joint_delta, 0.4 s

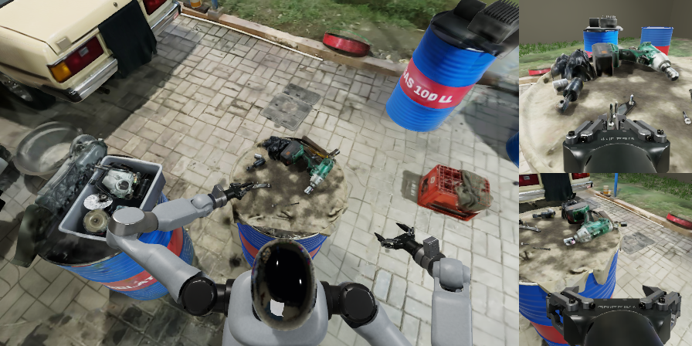R joints -143 47 110 122 53 -31 -48, 304 -453 165, 74 31 -60, 40 -92 2, 102. L joints 154 31 -76 -99 -83 -16 6, 566 108 33, 59 -71 -39, -77 -64 0, 15. Camera -112 41 1252, 52 2 -85, 2 -100 -1

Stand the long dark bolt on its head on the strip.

L453446516423529543493501
